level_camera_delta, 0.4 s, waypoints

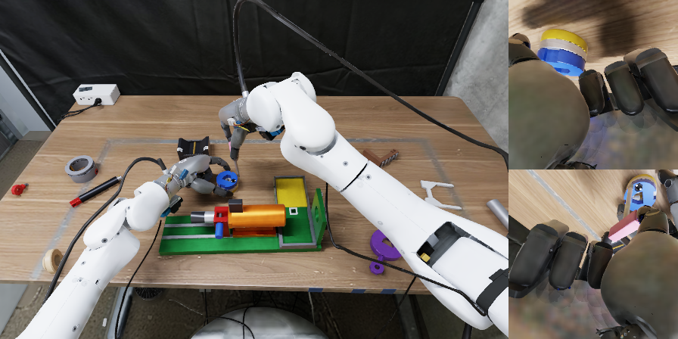R -55 490 506, 7 100 -1, 16 -2 -99, 44, tips -60 -139 229, -58 -195 228, -27 -140 130, -8 -146 122, 9 -152 116. L -92 622 506, 52 85 8, -16 1 99, 74, tips -70 130 219, -72 219 218, -28 152 127, -8 158 118, 9 162 111. Camera 642, -1 74 67, 100 2 0

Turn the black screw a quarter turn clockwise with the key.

R606531581515485453491t500500500i500500500 L454463479499499509504t500499500i500501500m500500500r500500500
